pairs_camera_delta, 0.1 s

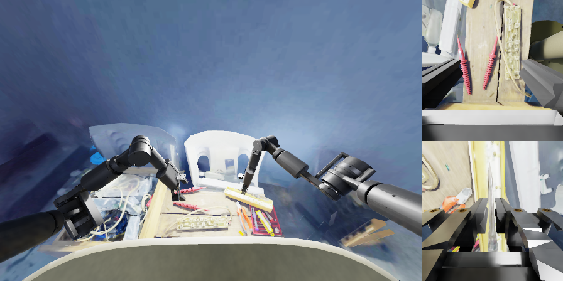R 199 302 806, -6 82 56, 46 -48 75, 11. L -131 256 674, 34 72 60, 2 64 -77, 78. Base. Camera 818, 0 -78 -63

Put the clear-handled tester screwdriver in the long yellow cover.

R: position x=+0 y=+11 z=+10 grip=-11 | base forward=+0 left=+0 turn_left=+0.0
